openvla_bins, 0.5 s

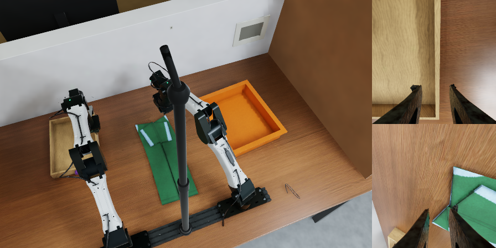R -119 -74 1361, -25 31 92, 55 82 -13, 19. L -418 41 1276, -2 48 88, 96 -23 15, 34. Camera 1187, 0 -54 -84

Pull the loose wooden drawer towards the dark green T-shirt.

128 128 127 128 128 128 48 129 146 156 123 130 128 89
